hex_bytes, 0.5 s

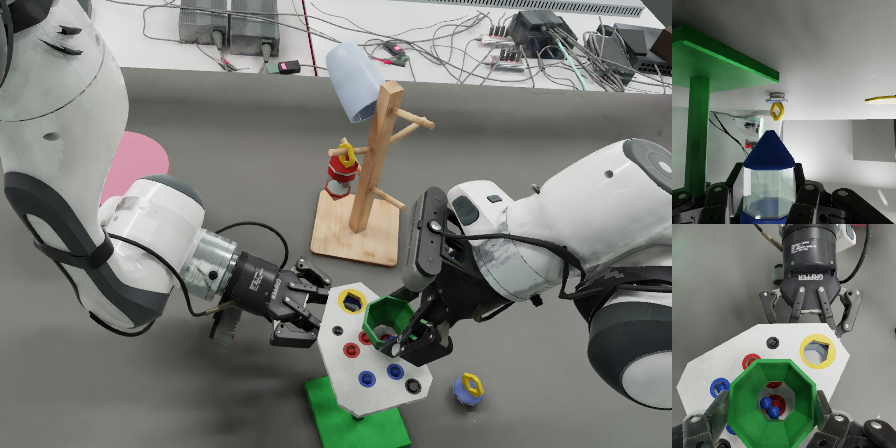R 155 580 344, -43 90 8, 21 1 98, 68. L 108 672 399, 95 24 -20, 20 3 98, 40. Camera 787, 11 75 65, 99 -14 0

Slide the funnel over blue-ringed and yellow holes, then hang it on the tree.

802806806800800800ABE800800800800800800FD6
